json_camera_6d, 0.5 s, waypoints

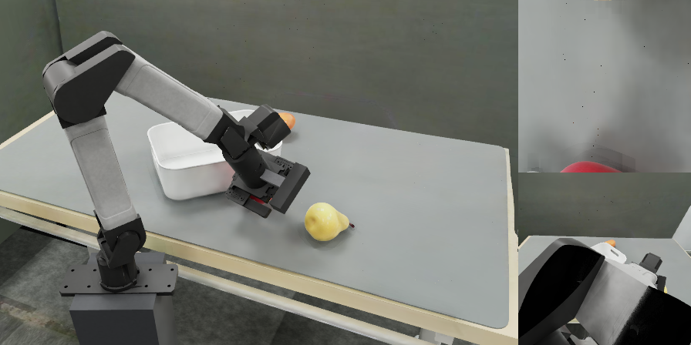R -7 31 1078, 34 46 82, -54 81 -23, 66. Camera 666, -1 -83 -56
{"arm": {"position": [-0.007, 0.031, 1.078], "rotation": [0.769, 0.363, -0.526, -0.541, 0.808, -0.233], "gripper": 0.066}}

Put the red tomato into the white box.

{"arm": {"position": [0.003, -0.024, 1.017], "rotation": [0.939, 0.079, -0.335, -0.211, 0.901, -0.378], "gripper": 0.026}}
